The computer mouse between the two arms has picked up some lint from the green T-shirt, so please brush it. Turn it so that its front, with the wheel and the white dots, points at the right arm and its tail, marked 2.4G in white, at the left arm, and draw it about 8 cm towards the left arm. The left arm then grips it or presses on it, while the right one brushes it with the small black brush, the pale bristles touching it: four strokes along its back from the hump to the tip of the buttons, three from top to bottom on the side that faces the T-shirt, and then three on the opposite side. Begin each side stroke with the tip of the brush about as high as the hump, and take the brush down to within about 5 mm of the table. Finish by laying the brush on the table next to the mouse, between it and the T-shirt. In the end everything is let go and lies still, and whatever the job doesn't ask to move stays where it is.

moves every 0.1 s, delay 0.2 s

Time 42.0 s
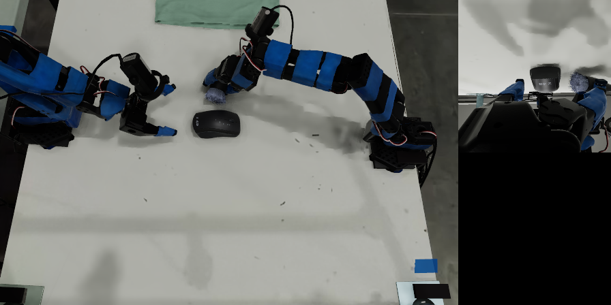C570 R502665344463592514588540473035 L482658320581558490486501401077

hold
hold
hold
hold
R501500500500500500514
R501500500500500500506
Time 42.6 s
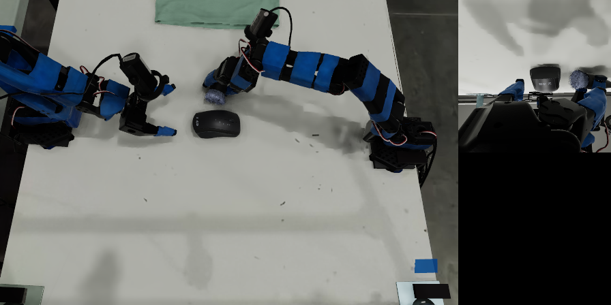C570 R502665344463592514588539472036 L482658320581558490486501401077

R503499499500500500516
R504496498500500500511
R507487497500500501511
R510479497501500503505
R513475496501500504500
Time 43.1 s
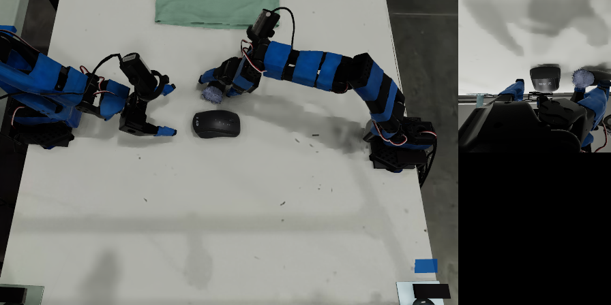C570 R504664343465593513589537472054 L482658320581558490486501401077

R516475495501500504500
R517475494502500504500
R519475494502500504500
R515480495501500504500
R511486497
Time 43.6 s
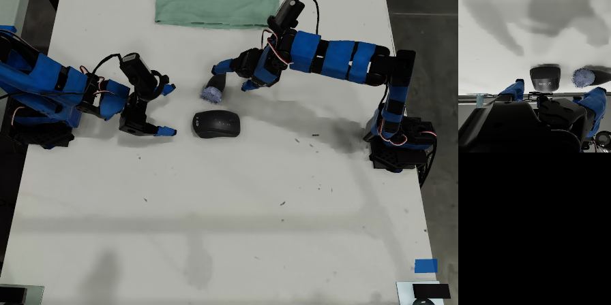C570 R513652340461591515586542472056 L482658320581558490486501401077

R506494498
R503498499
R502500499
hold
hold
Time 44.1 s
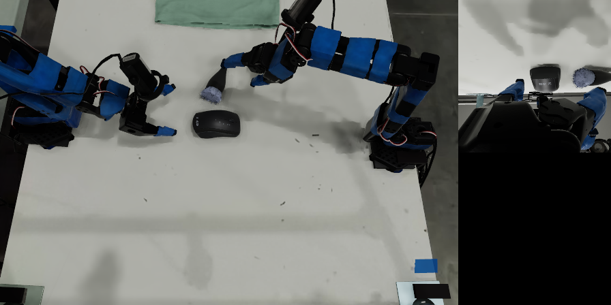C570 R515648340458589516585545473056 L482658320581558490486501401077

hold
hold
hold
hold
hold
